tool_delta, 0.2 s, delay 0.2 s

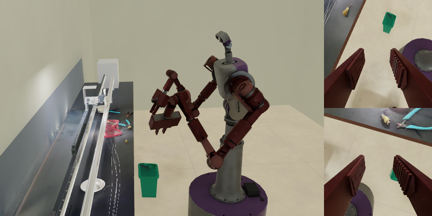R -65 735 1931, -50 84 -20, -38 0 92, 38. L -11 705 1535, -23 82 53, 92 1 39, 35. Base. Camera 848, 0 34 94, 100 0 0

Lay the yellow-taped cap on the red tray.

R500500500500500500499 L500500500500500500499 B520503500
